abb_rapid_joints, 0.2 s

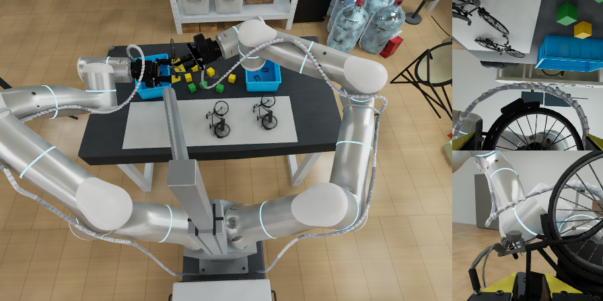R joints -3 -67 41 80 4 39 -84, 570 143 278, -41 91 -9, 91 41 1, 15. L joints 5 -29 6 114 -53 36 -45, 608 153 223, 6 -98 -19, 100 7 -3, 76. Camera -174 -47 1000, 45 1 -89, -3 -100 -2
T_ROB_R: MoveAbsJ [-3.2,-66.6,40.9,80.1,3.9,39.4,-83.8], vmax, fine, tool0;
T_ROB_R: g_MoveTo 15.4;
T_ROB_L: MoveAbsJ [4.6,-29.0,6.1,114.5,-52.9,35.7,-45.0], vmax, fine, tool0;
T_ROB_L: g_MoveTo 76.4;

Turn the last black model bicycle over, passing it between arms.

T_ROB_R: MoveAbsJ [-3.4,-66.7,40.9,80.2,4.1,39.4,-83.7], vmax, fine, tool0;
T_ROB_R: g_MoveTo 0.0;
T_ROB_L: g_MoveTo 35.8;
